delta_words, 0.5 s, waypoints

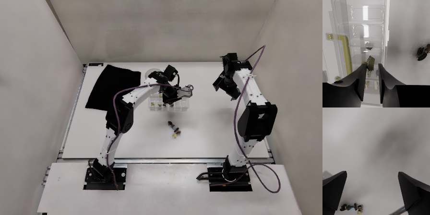R 339 788 571, 29 91 29, 71 -1 -70, 86. L 54 860 574, 47 87 12, -1 14 -99, 21. Camera 954, -1 85 52, 100 1 0

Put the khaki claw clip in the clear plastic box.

R right 0 close 1 L right 4 down 23 away 6 tipaway 1 tipright 1 close 7
